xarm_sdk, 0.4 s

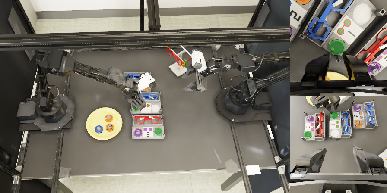R 21 -177 213, 5 71 -70, 100 -8 0, 63. L 4 53 60, 9 -12 -99, -82 -58 0, 26. Camera -628 38 1175, 52 -3 -86, -5 -100 0
right.set_servo_cartesian([21.2, -177.2, 212.8, -179.9, -45.4, 85.6])
right.set_gripper_position(841)
left.set_servo_cartesian([3.6, 53.3, 59.8, -179.8, -8.6, -54.8])
left.set_gripper_position(344)

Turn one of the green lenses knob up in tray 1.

right.set_servo_cartesian([21.2, -177.3, 212.8, -179.9, -45.3, 85.6])
left.set_servo_cartesian([7.1, 48.4, 57.8, -179.9, -9.1, -53.8])
left.set_gripper_position(350)
